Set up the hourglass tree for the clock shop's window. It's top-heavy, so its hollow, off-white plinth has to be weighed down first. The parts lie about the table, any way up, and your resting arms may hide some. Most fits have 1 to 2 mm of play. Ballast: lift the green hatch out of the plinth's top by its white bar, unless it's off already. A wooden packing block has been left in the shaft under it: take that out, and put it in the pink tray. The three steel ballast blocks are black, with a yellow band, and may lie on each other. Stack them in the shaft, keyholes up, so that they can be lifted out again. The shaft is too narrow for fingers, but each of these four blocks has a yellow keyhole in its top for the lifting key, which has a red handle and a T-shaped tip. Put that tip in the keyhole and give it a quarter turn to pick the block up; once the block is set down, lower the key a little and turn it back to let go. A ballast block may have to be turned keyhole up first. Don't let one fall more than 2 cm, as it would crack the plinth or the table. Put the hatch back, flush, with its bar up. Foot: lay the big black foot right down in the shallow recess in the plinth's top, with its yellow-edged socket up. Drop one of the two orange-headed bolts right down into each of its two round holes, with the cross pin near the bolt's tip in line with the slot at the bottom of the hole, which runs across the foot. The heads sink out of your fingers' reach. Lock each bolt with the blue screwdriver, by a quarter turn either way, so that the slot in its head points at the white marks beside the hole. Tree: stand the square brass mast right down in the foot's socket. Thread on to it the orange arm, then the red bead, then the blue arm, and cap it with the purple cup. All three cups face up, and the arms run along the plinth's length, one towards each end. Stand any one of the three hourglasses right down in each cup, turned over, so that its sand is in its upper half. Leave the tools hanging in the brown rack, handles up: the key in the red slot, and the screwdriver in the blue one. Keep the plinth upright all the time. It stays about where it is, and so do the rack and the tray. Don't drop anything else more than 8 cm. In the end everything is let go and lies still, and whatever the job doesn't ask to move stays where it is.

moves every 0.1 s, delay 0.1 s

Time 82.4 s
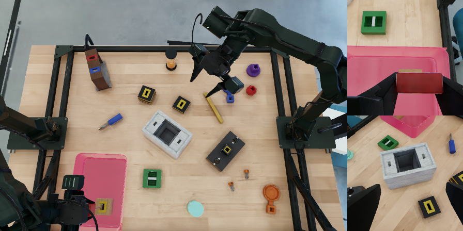C572 R524669325446569452433500575065 L445688237549587500498501400034

L500490501
L500494500
L501498500
hold
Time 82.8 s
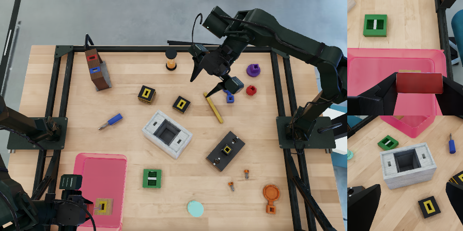C572 R524669325446569452433500575065 L445684237549587500498501400034

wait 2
R503497500500501501500
R511489500499505502500
R521481500498511504500
R530476498496515506500
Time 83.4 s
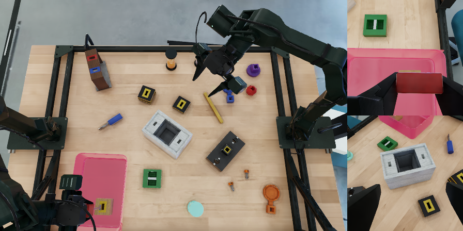C572 R526668325444568453435498576065 L445684237549587500498501400034

R535475496496516507500
R536478494495516507500
R533483492495514507500
R526490492496511505500
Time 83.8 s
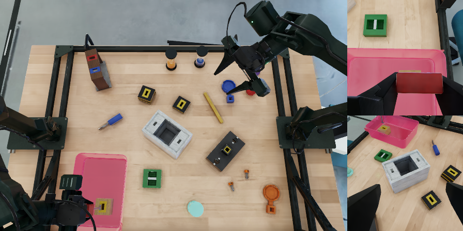C572 R540657324427559465455498589065 L445684237549587500498501400034

R516494495498507503500
R507498498499503502500
R502500500
hold
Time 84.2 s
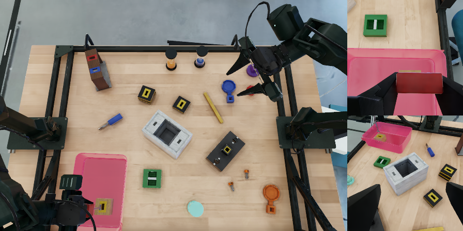C572 R546655322422555470463499593065 L445684237549587500498501400034

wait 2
L501499501
L506499503500501501490
L514498507501501502490
L520496510502502504490
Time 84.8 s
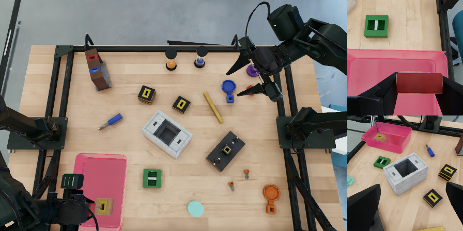C572 R546655322422554470463499593065 L447684238548587500499501400034

L526494513502503505490
L531494519501503505490
L535492523501504505490
L539491528501505505490
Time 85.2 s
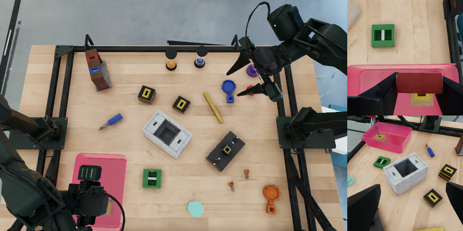C572 R546655322422554470463499593065 L456682243543590500496502400034

L540490533500506504490
L541488538499506503490
L540487543498506502490
L538486547498507501490
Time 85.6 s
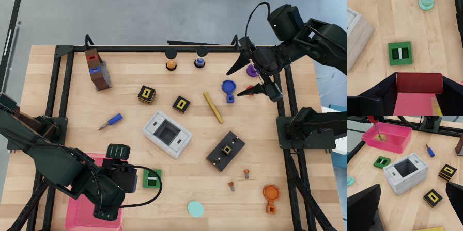C572 R546655322422554470463499593065 L472679256537593497489501401034

L536485551498507499490
L532484553499507497490
L528484553498507496490
L523485553499506495490
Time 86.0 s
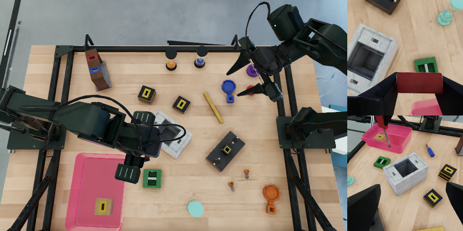C572 R546655322422554470463499593065 L488672279537592489479497402034

L518486551499506494490
L514486547500505494490
L510488542501505495490
L507489533501504495490
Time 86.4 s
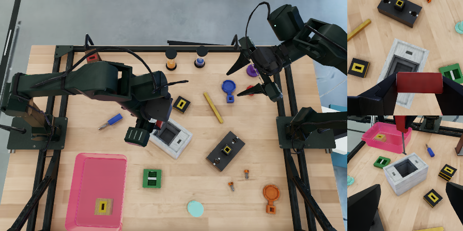C572 R546655322422554470463499593065 L495667300543589485472498404034

L504493525501503496490
L502496515
L501498506
hold
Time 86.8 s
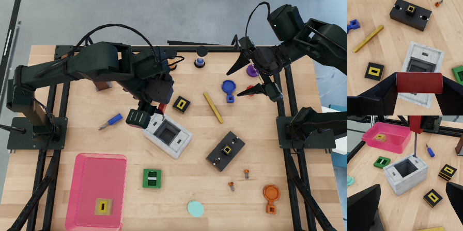C572 R546655322422554470463499593065 L496664309546587484469500405034

hold
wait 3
L506505504500502500490
L518520517501505501490
L530539534501509501490
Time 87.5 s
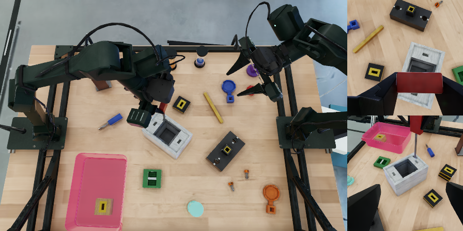C572 R546655322422554470463499593065 L498666310546587483467499406034

L536553548501511501490
L533559553500512500490
L524553547500510499490
L514536531500507499490
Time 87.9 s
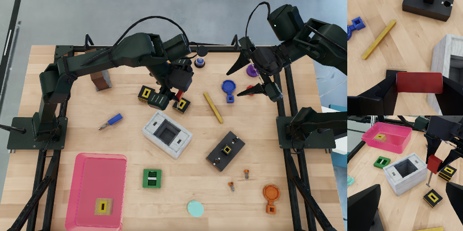C572 R546655322422554470463499593065 L510687329542588476454498411034

L506515513500503499490
L501502502
hold
hold
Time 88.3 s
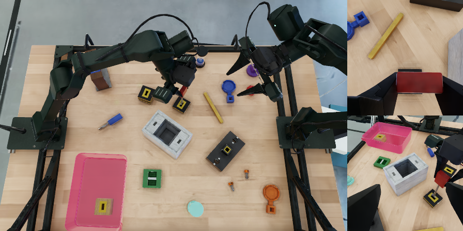C572 R546655322422554470463499593065 L512694334542587474450499414034

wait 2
L500503500
L500504501
L500506500
L500505500
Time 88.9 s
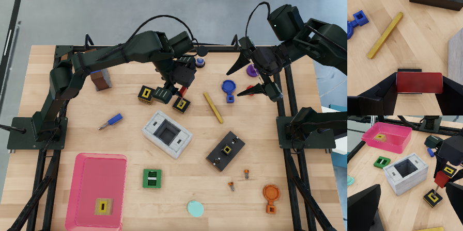C572 R546655322422554470463499593065 L512695334542587474450499414034

L500502500
L500501500
L500503500
L500504500
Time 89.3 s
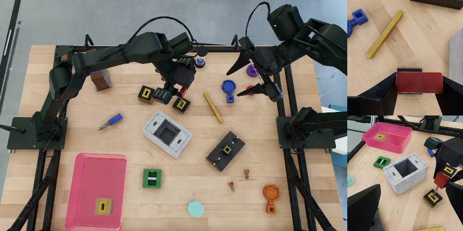C572 R546655322422554470463499593065 L512696334542587474450499414034

L500504500
L500504500
L500503500
L500503500
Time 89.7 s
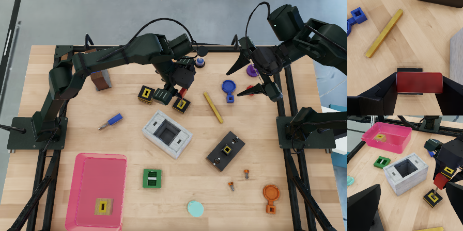C572 R546655322422554470463499593065 L512697334542587474450499414034

L500504500
L500504500
L500504500
L500503500
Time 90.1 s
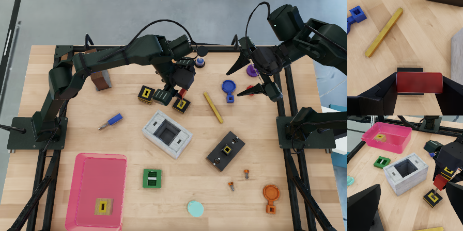C572 R546655322422554470463499593065 L512699334542587474450499414034

L500503500
L500502500
hold
hold
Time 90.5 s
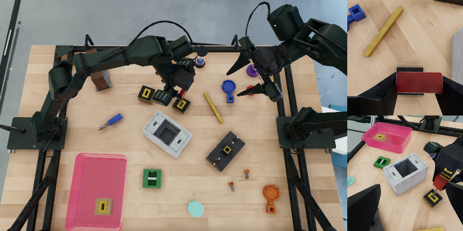C572 R546655322422554470463499593065 L512700334542587474450499414034

hold
L500500501501492500490
L501500501500485500490
L501501500499481500490
L500500501500481500490
L500500500500481499490
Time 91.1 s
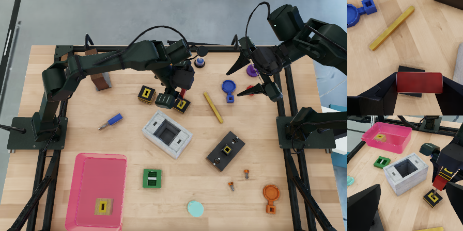C572 R546655322422554470463499593065 L512700334546587483468499405034

L501500501500481499490
L500500501499482499490
L500501501499482500490
L500501500499481500490
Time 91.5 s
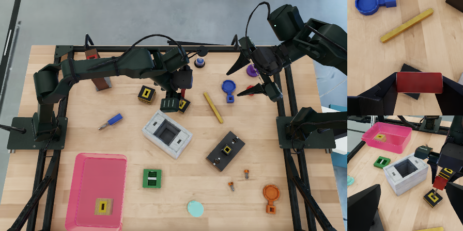C572 R546655322422554470463499593065 L512700334549587496493499400034

L500500501500481500490
L500500501500481500490
L500499502499481499490
L499500501499481499490
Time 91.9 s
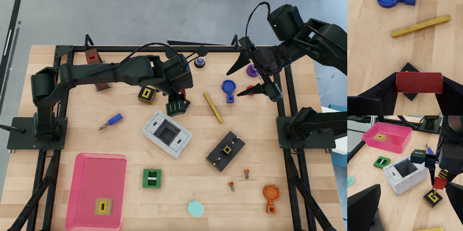C572 R546655322422554470463499593065 L513700334548587509519500402034

L499501500499481500490
L500500501500481500490
L500500501500481499490
L500500501499481499490
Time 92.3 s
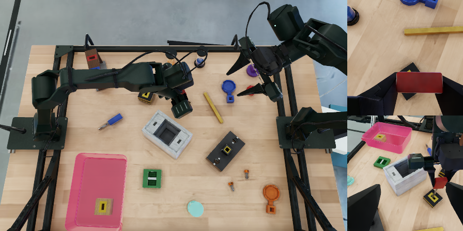C572 R546655322422554470463499593065 L513700334545587520541500409034

L500501501499481500490
L500500501499482500490
L499500500500482500490
L500500501500481500490
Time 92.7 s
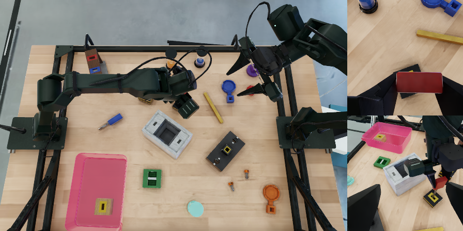C572 R546655322422554470463499593065 L513700335538587532566500424034

L500500501500481499490
L499500501499481499490
L499500501499481500490
L500499500500489500490
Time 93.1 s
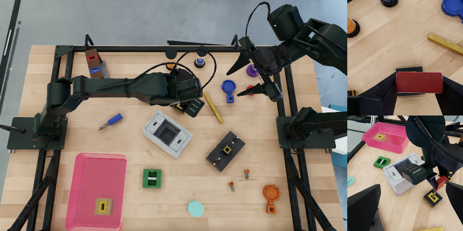C572 R546655322422554470463499593065 L513700335528586542583500444034

L500500500500496500490
L500499500
L500497500
L500496500
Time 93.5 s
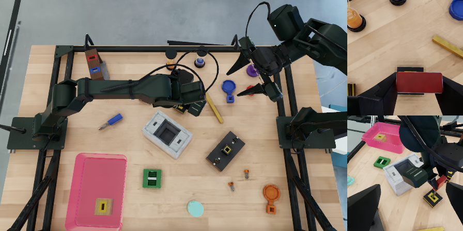C572 R546655322422554470463499593065 L513699335525586543587500450034

L500496500
L500492500
L500488500
L500484501
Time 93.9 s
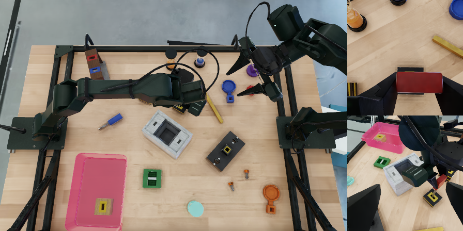C572 R546655322422554470463499593065 L513698335524587543587501450034

L500483501
L501483500
L501484500
L500489500
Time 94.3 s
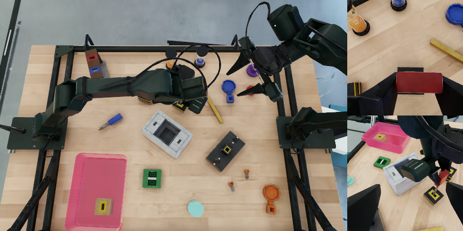C572 R546655322422554470463499593065 L513692335524587543587501450034

L500495500
hold
L501498500
L500497500
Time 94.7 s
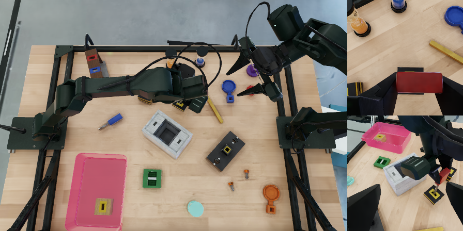C572 R546655322422554470463499593065 L513691335524587543587501450034

L500497500
L500498501
L501498501
L501498500
L500497501
L500497501
L500498501
L500498501
L500498501
L500497501
L500497501
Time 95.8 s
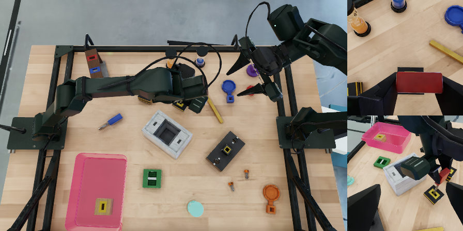C572 R546655322422554470463499593065 L513691335524587543587501450034

L500498501
L501497501
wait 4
R494505498
R481517494500499499500
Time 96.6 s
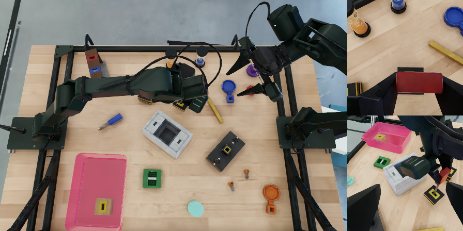C572 R546655322422554469463499593065 L513690335525587543587500450034

R472527489
R476524489
R489512494
R498503499
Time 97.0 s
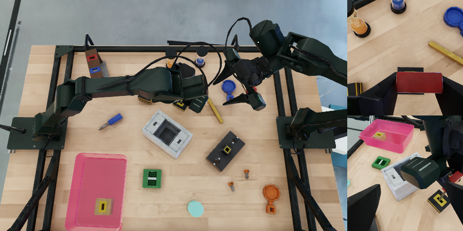C572 R537663318423555469462500593065 L513690335525587543587500450034

hold
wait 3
L492488497
L475462489499499498490
L460442482498497497490
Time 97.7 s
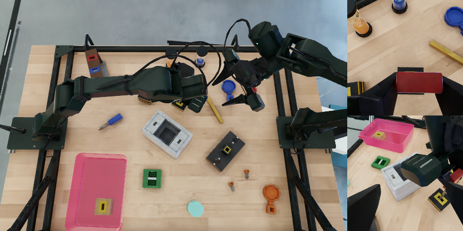C572 R537664318423555469462500593065 L511687334524587543587500450034

L463449484498497497490
L482476493
L496496499
hold
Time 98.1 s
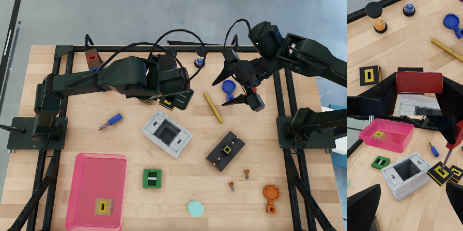C572 R537664318423555469462500593065 L501670329526587542588496453034

hold
hold
L501501481501503501490
L501504443501508502490
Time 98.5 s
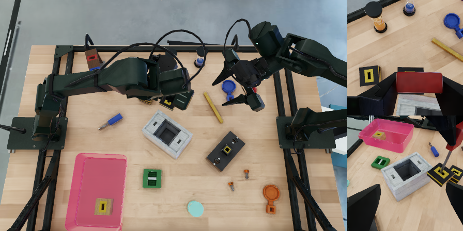C572 R537664318423555469462500593065 L501671328526587543588497453034

L498506413502512502490
L495506425501510501490
L496502465501505501490
L498500495
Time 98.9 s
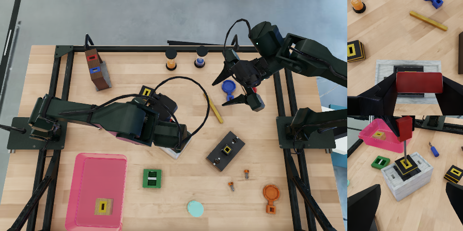C572 R537664318423555469462500593065 L500673301530587540581499441034

L500500503
hold
hold
hold
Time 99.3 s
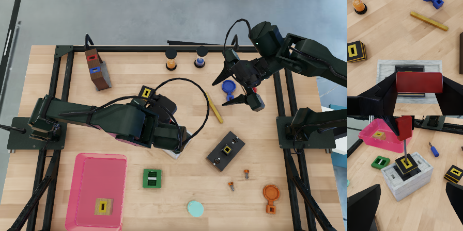C572 R537664318423555469462500593065 L500672301530586541581500441034

hold
hold
hold
hold
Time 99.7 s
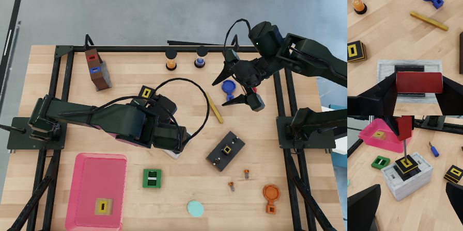C572 R537664318423555469462500593065 L500672301530586541581500441034

hold
hold
hold
hold
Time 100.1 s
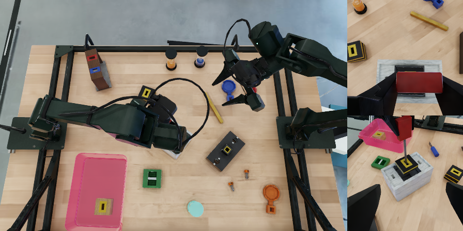C572 R537664318423555469462500593065 L500672301530586541581500441034

L500502500
L500505500
L500506500
L500505500500499499490
L500506500
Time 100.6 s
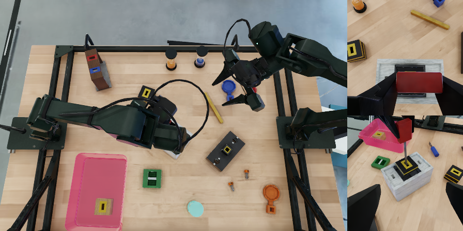C572 R537664318423555469462500593065 L500674301529586541581500441034

L500507500
L500508500
L500508500
L501508500
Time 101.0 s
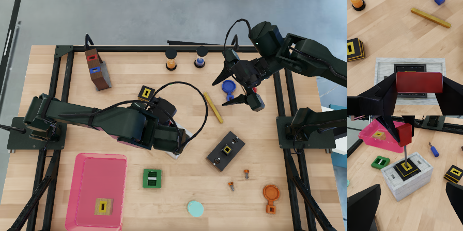C572 R537664318423555469462500593065 L500677301530586541581500441034

L501508501
L500506500
L500504500
L501504500
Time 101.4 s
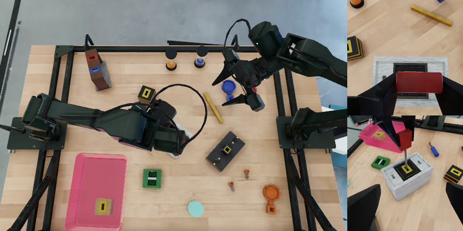C572 R537664318423555469462500593065 L500680301530586541581500441034

L501504500
L500504500
L500504500
L500507500
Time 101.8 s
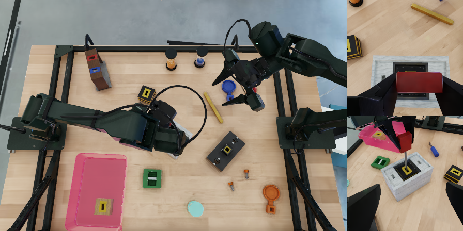C572 R537664318423555469462500593065 L500682301530586541581500441034

L501510500
L501513500
L501513500
L500507500
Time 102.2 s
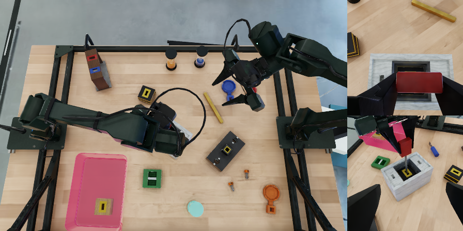C572 R537664318423555469462500593065 L500687301530586541581500441034

L500506500
L500508500
L501509500
L501508500
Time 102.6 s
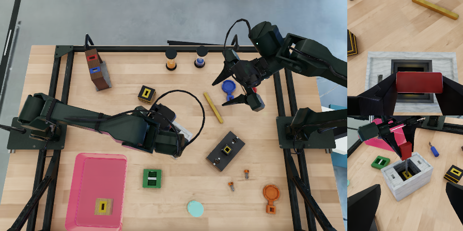C572 R537664318423555469462500593065 L499690301530586541581500441034

L501506500
L500506500
L500505500
L501505501
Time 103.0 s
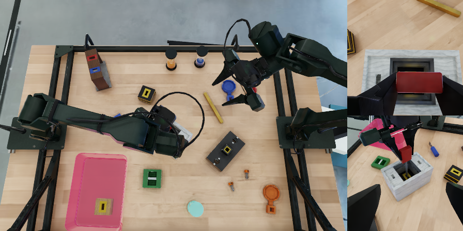C572 R537664318423555469462500593065 L499693301530586541581500441034

L501505500
L500504500
L500504500
L500504500
